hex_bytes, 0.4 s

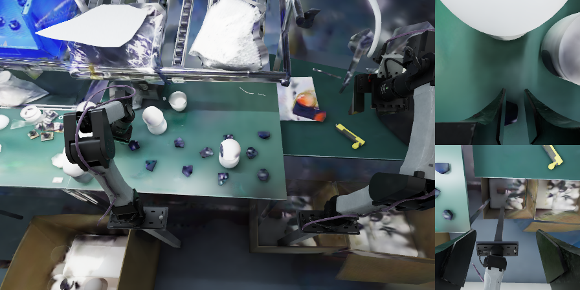R 438 561 426, 1 88 47, 100 0 -2, 87. L -417 852 501, -57 82 3, -1 -4 100, 26. Camera 886, -1 87 49, 100 1 0

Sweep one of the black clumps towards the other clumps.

8008008008008008000007FC8007FE7F78107FDB3F
